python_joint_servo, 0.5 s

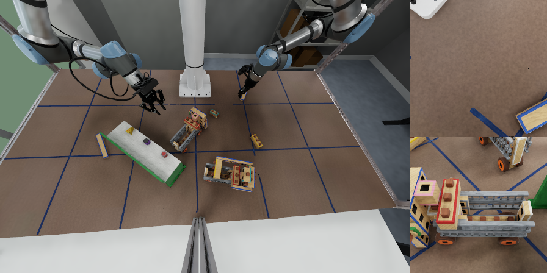R joints 36 -78 121 -63 105 21, 428 -190 233, 31 40 -86, 79 -61 0, 41. L joints -22 -80 -127 -112 -114 65, 208 341 117, -13 -13 -98, -62 78 -2, 44. Camera 857 1 809, -41 7 -91, 6 100 5
right.servo_j([0.622, -1.361, 2.111, -1.106, 1.828, 0.359])
right.gripper.move(0.041)
left.servo_j([-0.385, -1.396, -2.221, -1.961, -1.992, 1.139])
left.gripper.move(0.044)

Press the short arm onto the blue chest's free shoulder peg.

left.servo_j([-0.309, -1.302, -2.285, -1.958, -1.879, 1.320])
